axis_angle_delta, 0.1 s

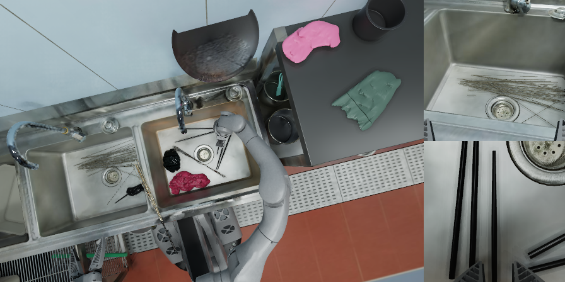R 531 -366 56, 2 -1 -100, 56 83 0, 27. L 253 342 327, 80 1 -60, 3 -100 1, 119. Camera 412 -264 1249, 8 -3 -100, -35 -94 0

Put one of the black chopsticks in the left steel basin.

right position: -0.2 0.0 -2.9; rotation: -0.26 0.95 -0.18 0.3; gripper: 2.8
